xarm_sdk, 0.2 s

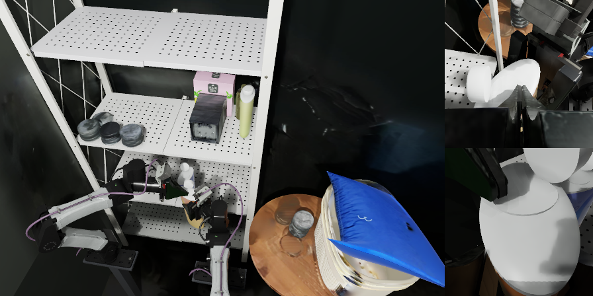R 192 -75 205, 57 82 -4, 82 -57 -1, 47. L 175 -69 289, 18 -98 -13, -98 -18 3, 0. Camera -445 -310 1234, 67 11 -73, 16 -99 0
right.set_servo_cartesian([192.3, -74.7, 204.7, -165.7, -87.5, 40.9])
right.set_gripper_position(463)
left.set_servo_cartesian([174.9, -68.7, 288.8, 167.0, -82.2, -66.6])
left.set_gripper_position(0)

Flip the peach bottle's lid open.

right.set_servo_cartesian([192.4, -75.0, 204.6, -159.6, -87.3, 34.6])
right.set_gripper_position(38)
left.set_servo_cartesian([195.3, -78.7, 310.1, 174.9, -86.7, -70.8])
